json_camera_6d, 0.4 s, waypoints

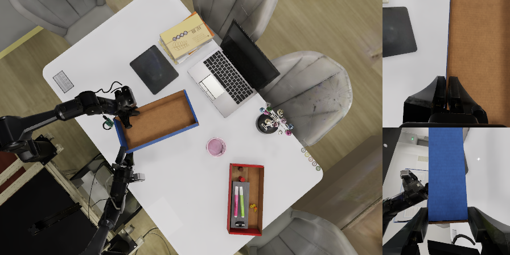R -262 95 909, 14 -96 23, 10 24 96, 55. L -232 -68 933, 50 6 87, 35 90 -26, 2. Camera 1063, 0 -9 -100
{"right": {"position": [-0.262, 0.095, 0.909], "rotation": [0.986, 0.107, -0.131, 0.101, 0.242, 0.965], "gripper": 0.055}, "left": {"position": [-0.232, -0.068, 0.933], "rotation": [0.794, -0.434, -0.426, 0.353, 0.899, -0.259], "gripper": 0.002}}

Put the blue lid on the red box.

{"right": {"position": [-0.263, 0.095, 0.908], "rotation": [0.985, 0.109, -0.131, 0.102, 0.236, 0.966], "gripper": 0.049}, "left": {"position": [-0.232, -0.069, 0.933], "rotation": [0.794, -0.435, -0.424, 0.353, 0.899, -0.260], "gripper": 0.035}}
